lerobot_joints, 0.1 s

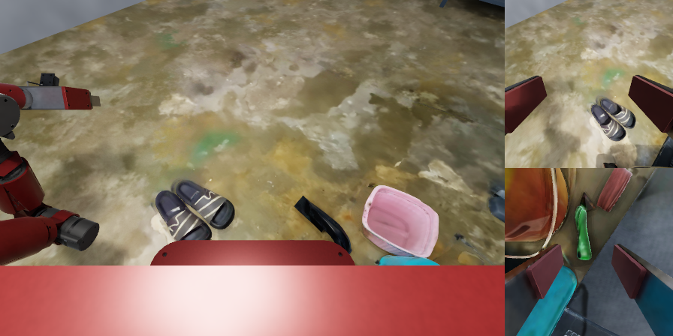R joints 35 -67 -54 -77 42 41 61, -140 -734 112, -5 -26 -97, -98 20 -1, 55. L joints -120 -85 111 -140 4 123 -20, 564 437 608, 73 4 -68, 3 -100 -2, 92. Torso joints 110. Base. Camera 95 1 1008, 56 0 -83, 0 -100 0
{"right_j1.pos": 34.8, "right_j2.pos": -66.8, "right_j3.pos": -54.4, "right_j4.pos": -76.9, "right_j5.pos": 42.4, "right_j6.pos": 41.1, "right_j7.pos": 61.2, "right_grip.pos": 60, "left_j1.pos": -120.4, "left_j2.pos": -84.7, "left_j3.pos": 111.0, "left_j4.pos": -140.2, "left_j5.pos": 3.8, "left_j6.pos": 123.3, "left_j7.pos": -19.5, "left_grip.pos": 100, "t1.pos": 109.9, "forward.pos": 0.0, "left.pos": 0.0, "turn_left.pos": 0.0}

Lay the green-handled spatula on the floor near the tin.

{"done": true}
